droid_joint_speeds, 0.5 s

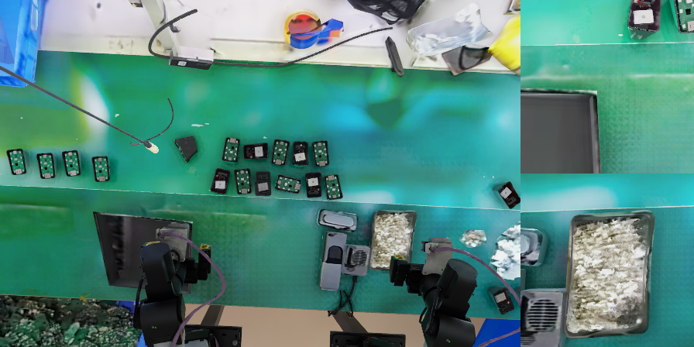R joints -13 77 97 -83 -5 -12, 274 -278 301, 47 -2 -88, -1 -100 1, 94. L joints 12 77 96 -82 6 10, 277 268 298, 47 -2 -88, 0 -100 2, 94. Camera 374 98 1489, 7 0 -100, 5 -100 1

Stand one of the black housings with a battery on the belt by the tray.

[0.32, -0.02, -0.20, 0.20, 0.16, 0.25, 0.60, 0.00, 0.00, 0.00, 0.00, 0.00, 0.00, 0.00]
